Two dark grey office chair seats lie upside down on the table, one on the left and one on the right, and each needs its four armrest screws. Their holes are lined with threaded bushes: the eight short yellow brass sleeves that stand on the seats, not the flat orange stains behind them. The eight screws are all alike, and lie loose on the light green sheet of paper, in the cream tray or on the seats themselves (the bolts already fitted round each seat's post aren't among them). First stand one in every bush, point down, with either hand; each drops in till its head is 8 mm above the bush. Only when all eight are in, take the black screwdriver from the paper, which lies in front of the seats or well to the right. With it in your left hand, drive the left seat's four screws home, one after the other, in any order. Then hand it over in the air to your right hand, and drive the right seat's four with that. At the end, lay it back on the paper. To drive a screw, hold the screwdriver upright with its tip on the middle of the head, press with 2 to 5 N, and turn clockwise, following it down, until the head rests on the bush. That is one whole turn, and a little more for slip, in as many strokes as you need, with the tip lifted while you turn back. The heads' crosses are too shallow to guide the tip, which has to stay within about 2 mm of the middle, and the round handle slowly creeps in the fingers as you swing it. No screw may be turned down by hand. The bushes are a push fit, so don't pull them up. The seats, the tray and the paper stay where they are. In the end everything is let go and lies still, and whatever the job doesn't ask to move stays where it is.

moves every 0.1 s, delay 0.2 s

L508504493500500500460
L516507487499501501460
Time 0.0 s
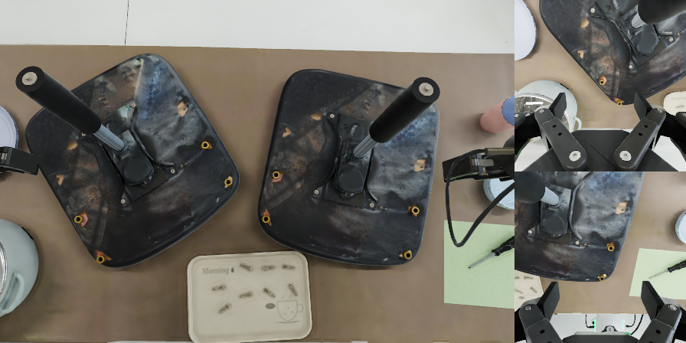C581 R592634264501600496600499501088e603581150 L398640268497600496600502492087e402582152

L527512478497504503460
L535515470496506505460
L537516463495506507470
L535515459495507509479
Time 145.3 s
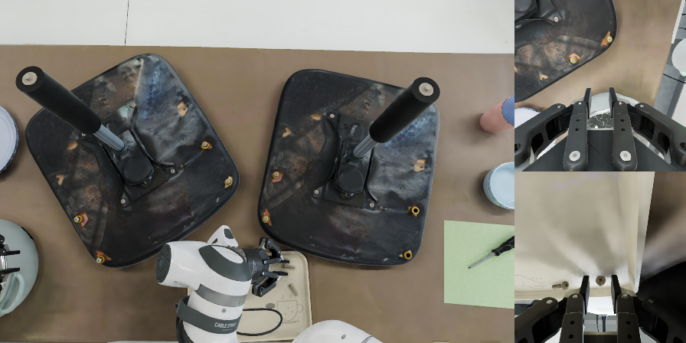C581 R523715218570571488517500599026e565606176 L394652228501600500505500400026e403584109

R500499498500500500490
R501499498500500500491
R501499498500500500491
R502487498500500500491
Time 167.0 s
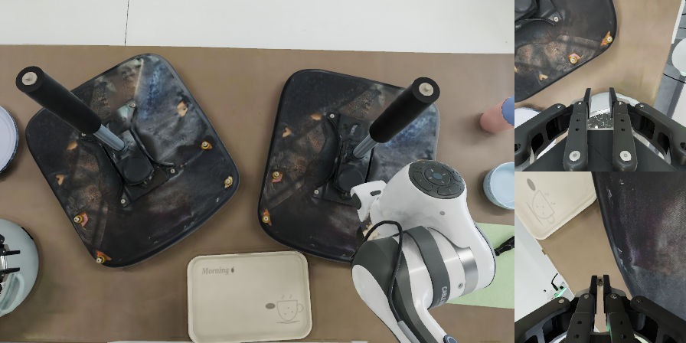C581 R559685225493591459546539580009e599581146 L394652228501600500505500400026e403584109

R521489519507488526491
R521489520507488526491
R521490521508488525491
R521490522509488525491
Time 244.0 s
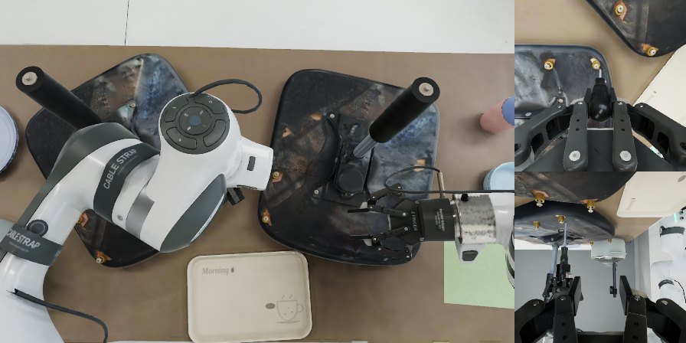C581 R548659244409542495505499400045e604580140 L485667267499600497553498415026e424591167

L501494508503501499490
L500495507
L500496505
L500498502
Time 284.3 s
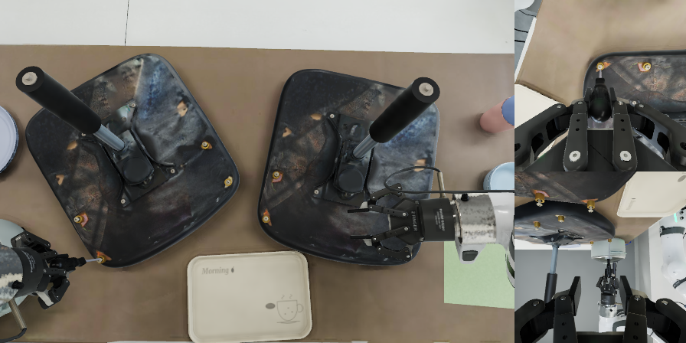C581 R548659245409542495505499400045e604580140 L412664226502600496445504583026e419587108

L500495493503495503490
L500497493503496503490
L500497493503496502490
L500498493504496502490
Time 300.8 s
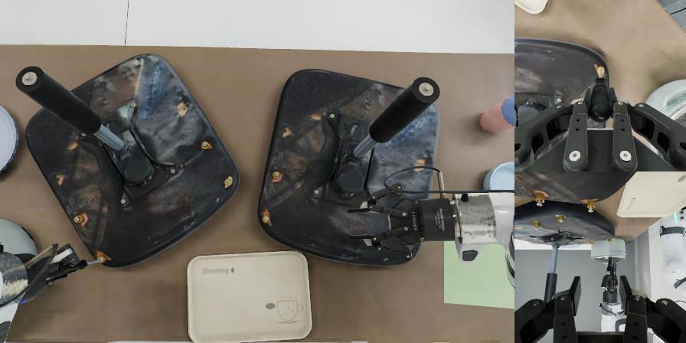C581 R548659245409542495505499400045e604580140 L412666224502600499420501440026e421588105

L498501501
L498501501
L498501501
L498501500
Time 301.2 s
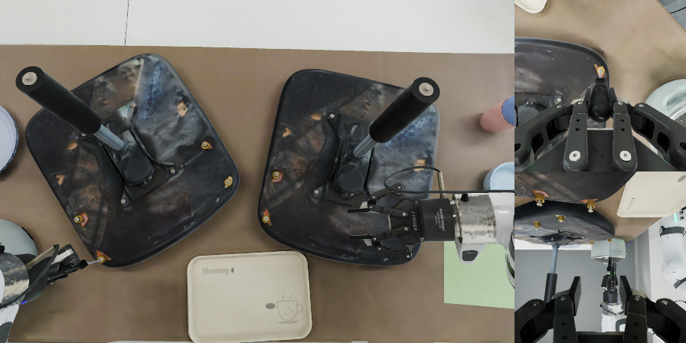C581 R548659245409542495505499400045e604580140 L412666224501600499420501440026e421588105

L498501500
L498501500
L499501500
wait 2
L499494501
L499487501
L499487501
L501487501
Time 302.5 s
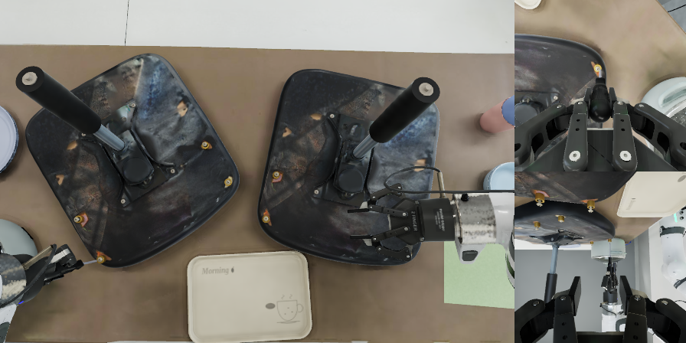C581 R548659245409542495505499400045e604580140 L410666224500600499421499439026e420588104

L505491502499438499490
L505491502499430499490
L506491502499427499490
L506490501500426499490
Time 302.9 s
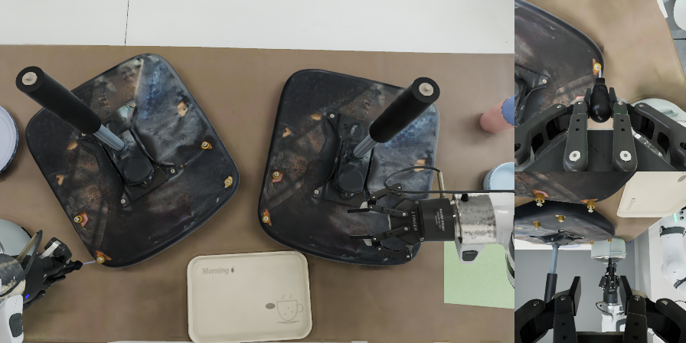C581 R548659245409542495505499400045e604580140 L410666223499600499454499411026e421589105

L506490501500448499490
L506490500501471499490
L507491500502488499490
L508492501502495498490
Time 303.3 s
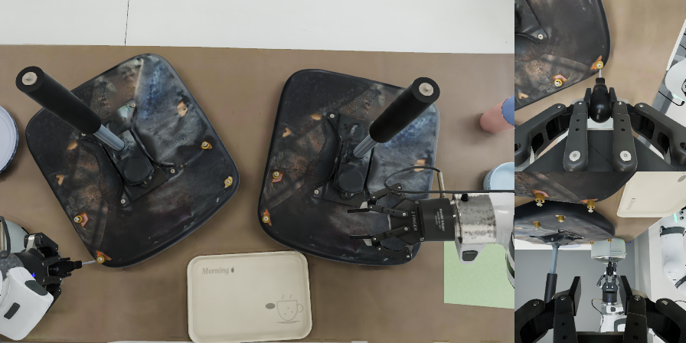C581 R548659245409542495505499400045e604580140 L409666224499600498519498402026e428590107

L509494501501497498490
L509495501501498498490
L509496501501498498490
L508496501501499498490
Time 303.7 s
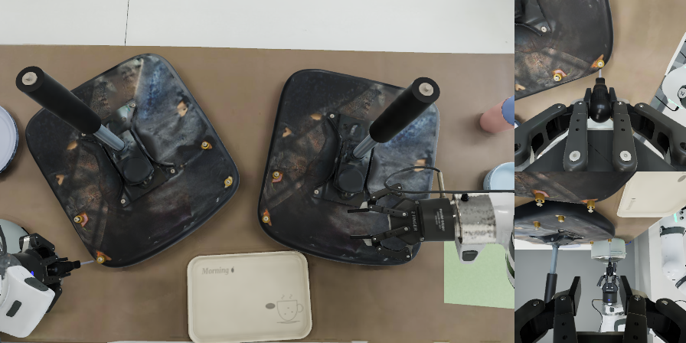C581 R548659245409542495505499400045e604580140 L409666224498600499525499403026e430591106

L508496501502499498490
L507496501502499498490
L507496501502499498490
L505497500
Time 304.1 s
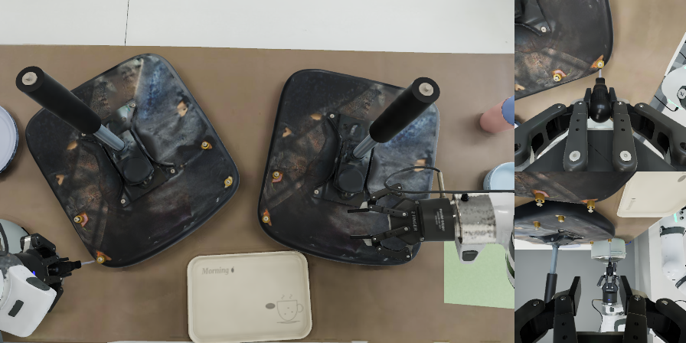C581 R548659245409542495505499400045e604580140 L409666224498600499526499403026e430591106

L503497499
L501498498
L500500498
hold
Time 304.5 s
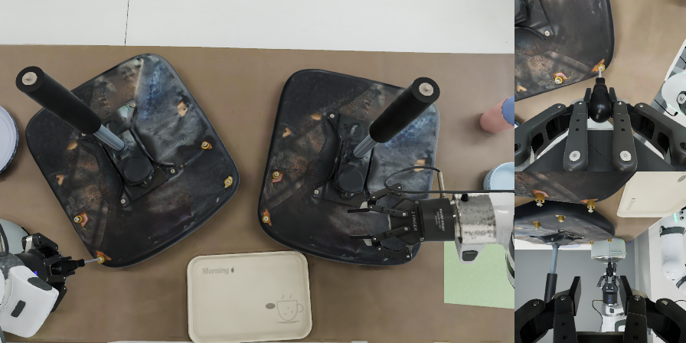C581 R548659245409542495505499400045e604580140 L411665224499600500528501404026e433592106

L500502500
L500502500
L500502501
L500502501
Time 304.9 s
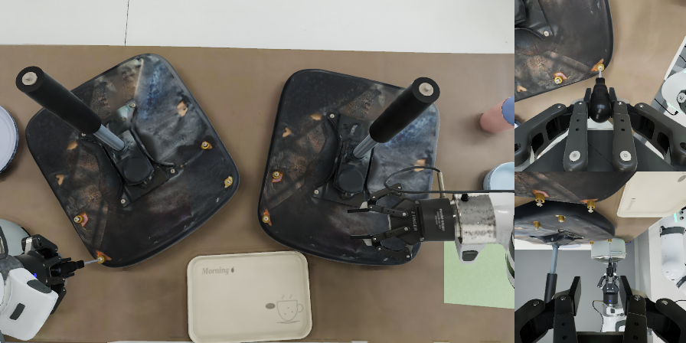C581 R548659245409542495505499400045e604580140 L411665224499600500527501404026e433593105

L500502501
L500502502
L500501502
L500501502
L500501502
L500502502
L500502502
L501502502
L501502503
L501502503
L500502503
L501502502
L501502502
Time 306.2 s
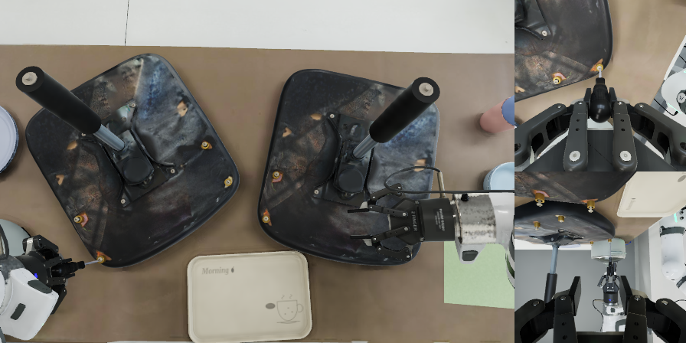C581 R548659245409542495505499400045e604580140 L411666223499600500527500404026e433593105

L501502501
L501502501
L502502501
L502501501
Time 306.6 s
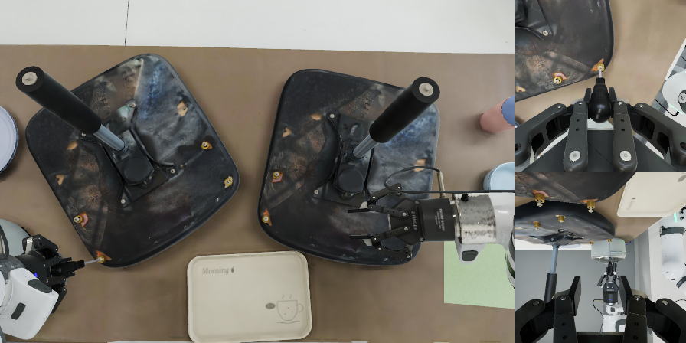C581 R548659245409542495505499400045e604580140 L411666224499600501526501404026e433593105

L502501501
L502501501
L502501501
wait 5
L501501500
hold
L501502500
hold
L500502500
L500502500
L500502500
L500502500
L500502500
L500502500
L500502500
L500502500
L500502500
L500502500
L500502500
L500502500
L500502500
L500492500
L500482500
L500482500
L500483499
L498486497
L497489496
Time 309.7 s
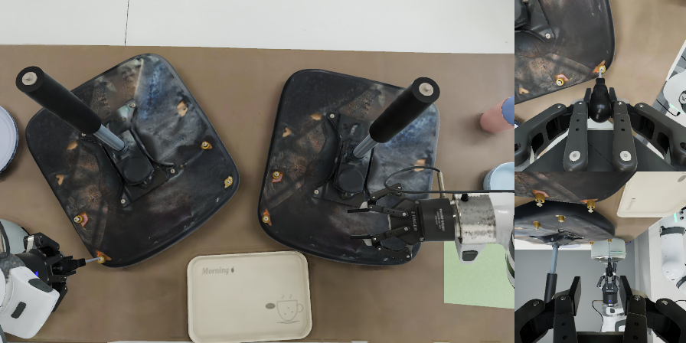C581 R548659245409542495505499400045e604580140 L412665225500600501525501403026e433592106

L496491496499478500490
L495494497499457500490
L496496498499441501490
L497498499500433501490
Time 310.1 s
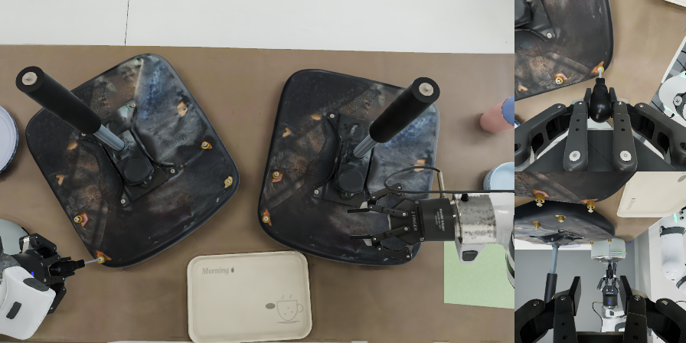C581 R548659245409542495505499400045e604580140 L412663224501600500535500406026e433592106

L498499499500431503490
L497499497501430504490
L496499496501429505490
L495499495501428505490
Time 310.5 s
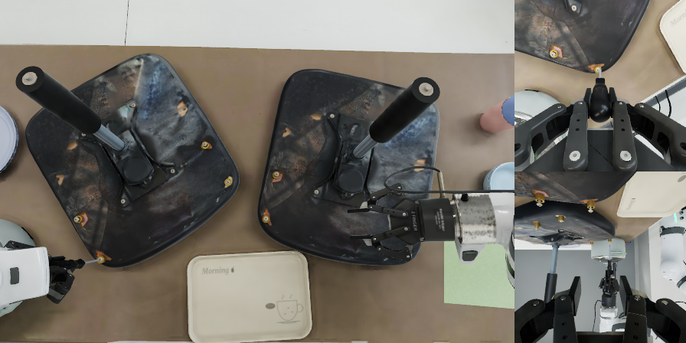C581 R548659245409542495505499400045e604580140 L412662225504600498585496447026e439594110

L495500494501428506490
L494501495501428506490
L494502496500428506490
L493502496500428506490
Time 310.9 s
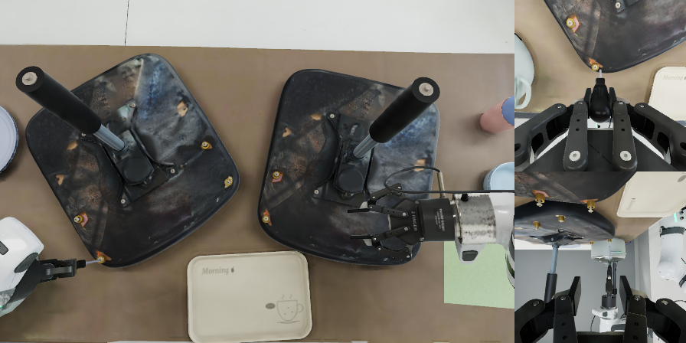C581 R548659245409542495505499400045e604580140 L413661224505600498598496517026e449599113

L492503497501449506490
L492503497501470506490
L493504497501485506490
L494504498501492505490
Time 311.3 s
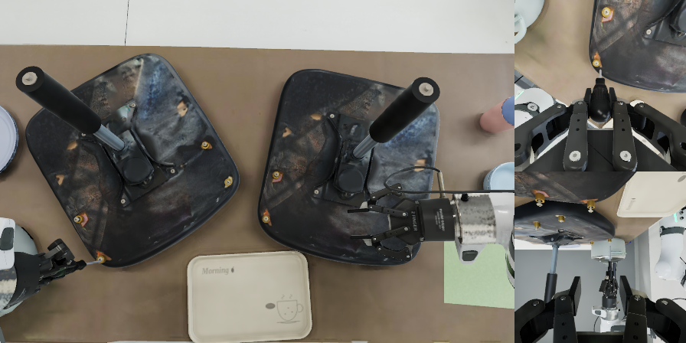C581 R548659245409542495505499400045e604580140 L413661224504600498570498571026e458606117

L495505498501495504490
L495505499501496504490
L495505498501496504490
L495504498501497504490
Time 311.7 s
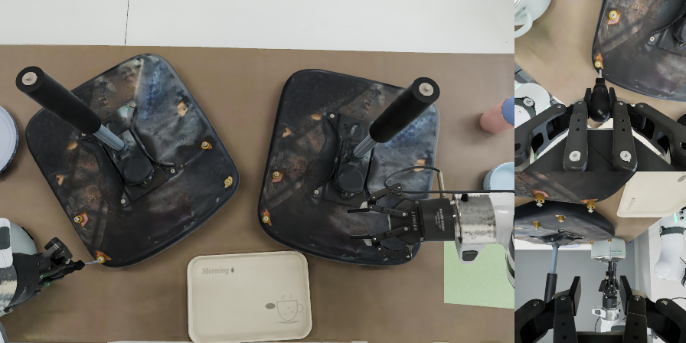C581 R548659245409542495505499400045e604580140 L413661224503600499565499576026e461609118

L497502497501499503490
L498501497
L500500498
hold
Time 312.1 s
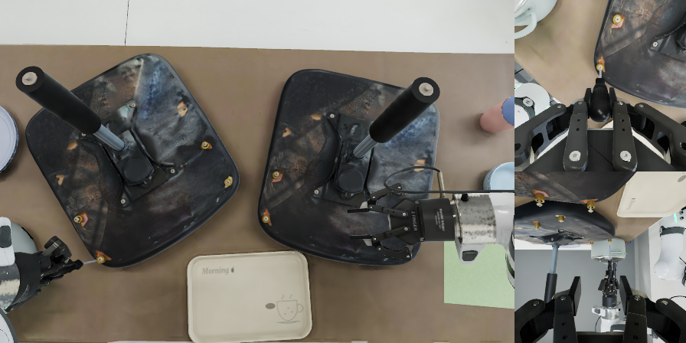C581 R548659245409542495505499400045e604580140 L412662224500600499562501578026e464612120

hold
hold
hold
L501499501500501498490e496495498
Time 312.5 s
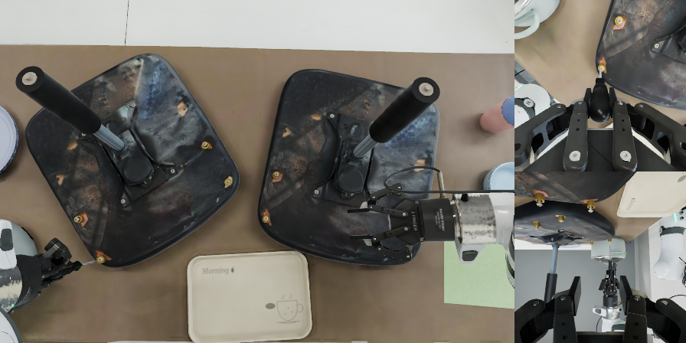C581 R548659245409542495505499400045e604580140 L411662223498600499562501579026e465614119

L501497501501499498490e494493496
L502494501501497498490e491491493
L502491500502494498490e487487490
L504488500502491498490e482483486
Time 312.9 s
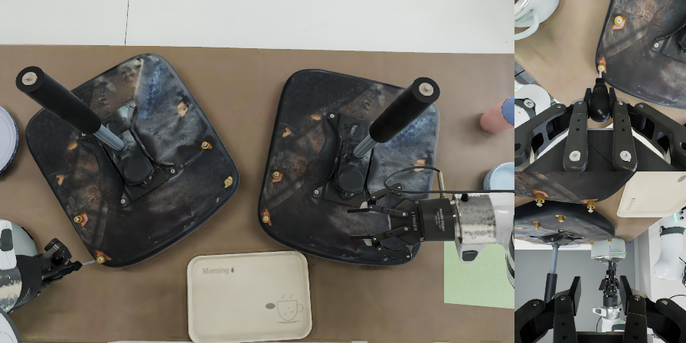C581 R548659245409542495505499400045e604580140 L411662223499600500562501578026e465614119

L504485501502487498490e477478483
L503483501502485498490e471473481
L500482502501483498490e464468480
L497481503500481497490e458463481
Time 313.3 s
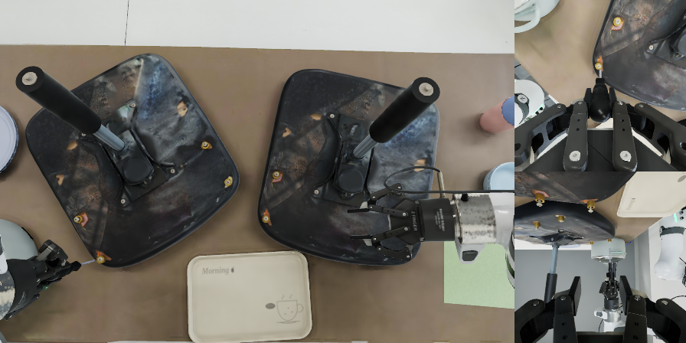C581 R548659245409542495505499400045e604580140 L413658223500600503556497583026e463612116

L496481505500479496490e453459483
L494481507499478495490e448458486
L493481510499477495490e445457490
L491482512498475495490e443458494
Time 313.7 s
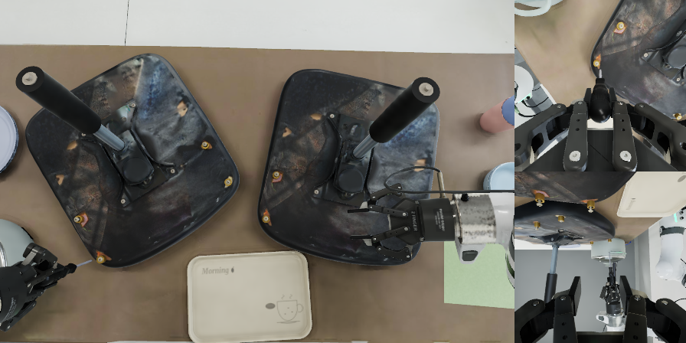C581 R548659245409542495505499400045e604580140 L413653223502600507539493592026e457608110

L490484515497474496490e441459498
L488486517497472496490e439460502
L487489520496472496490e438462506
L486493523496471496490e438463511
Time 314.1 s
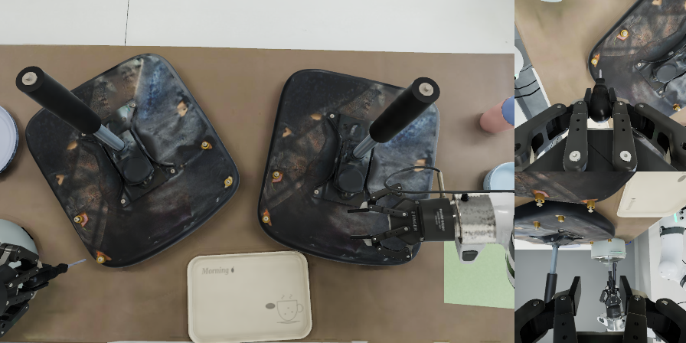C581 R548659245409542495505499400045e604580140 L411648223505599509514490599026e445600105

L485497525495470496490e439466516
L484501527494470497490e441468521
L484505529494470498490e443471525
L484508531493470499490e446473529
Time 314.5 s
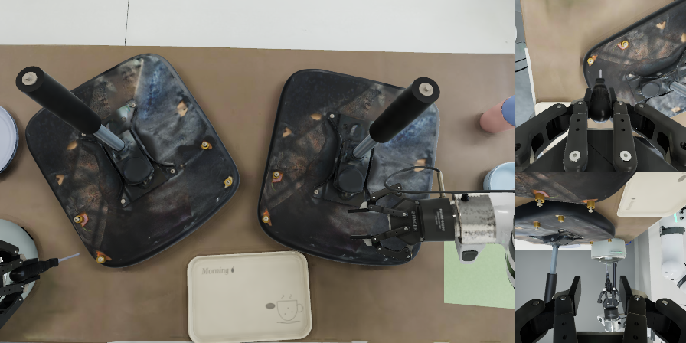C581 R548659245409542495505499400045e604580140 L407646226508599510484492598026e432593104

L485511532493470499490e449476532
L486513533493471500490e453479535
L486516534494472502490e457481537
L487517534494473503490e462484538
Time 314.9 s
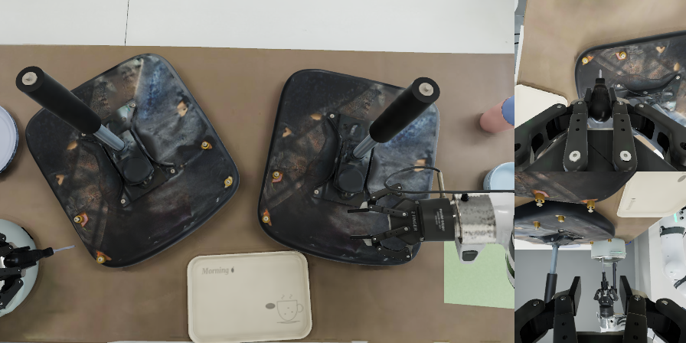C581 R548659245409542495505499400045e604580140 L404648231509599507455497589026e419587108

L488519533494474504490e466486539
L489519532494476504490e471488539
L489519531494477505490e474490539
L490518530495479506490e478492538
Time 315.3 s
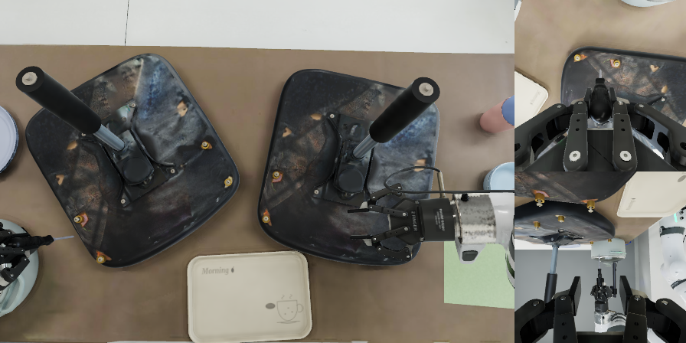C581 R548659245409542495505499400045e604580140 L401652237508600505433502574026e410583114

L491517529496482506490e481493536
L492516527497484506490e485494533
L493514525497487506490e488495530
L493512522498489506490e491496527
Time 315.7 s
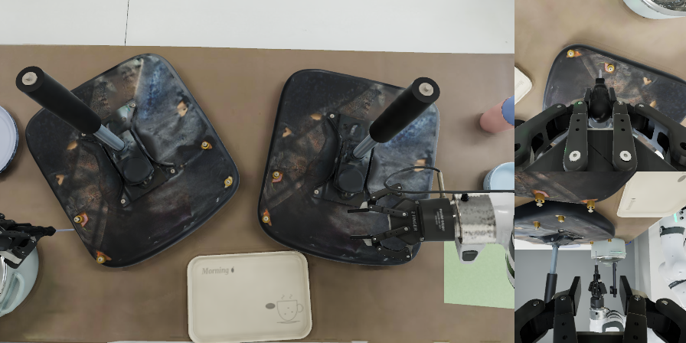C581 R548659245409542495505499400045e604580140 L399657241506600502420504560026e405582120

L494509520498492506490e493497524
L495506518499495505490e495498520
L496504516499497505490
L496503515499498505490
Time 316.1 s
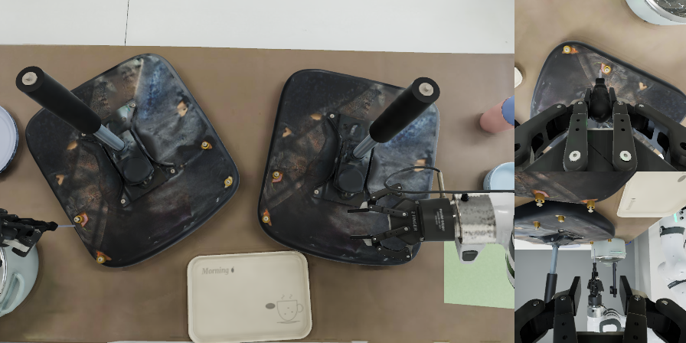C581 R548659245409542495505499400045e604580140 L398660243504600500415504552026e403581123

L496503515499498505490
L496503515499498505490
L497504514499499504490
L498504511
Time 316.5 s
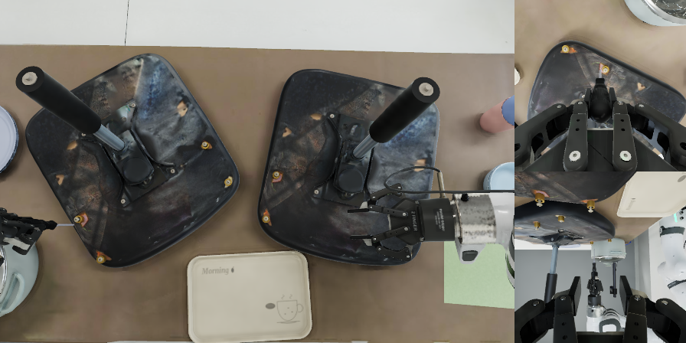C581 R548659245409542495505499400045e604580140 L397660244503600500414502551026e403581124

L498503506
L499500502
L499498498
L500497496
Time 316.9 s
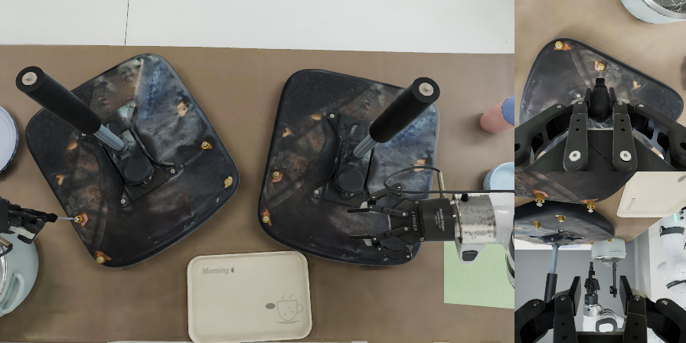C581 R548659245409542495505499400045e604580140 L397661248500600499414500550026e402581128

L500498496
L500498495
L500498495
L500498495
L500498495
L500499495
L500500495
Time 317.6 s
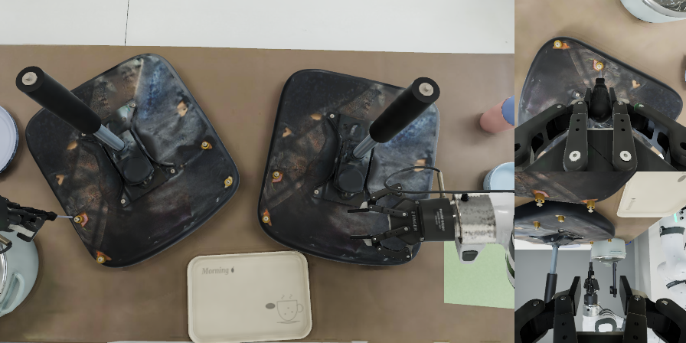C581 R548659245409542495505499400045e604580140 L397661249500600499413500550026e402580129

L500502495
L500503496
L500503497
L500502498
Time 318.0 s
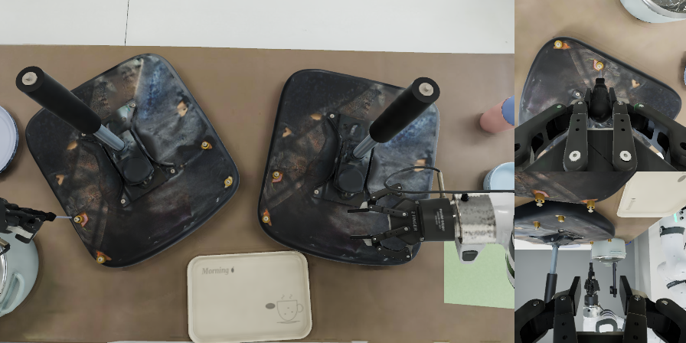C581 R548659245409542495505499400045e604580140 L397660248500600500413500550026e402581128

hold
hold
hold
hold
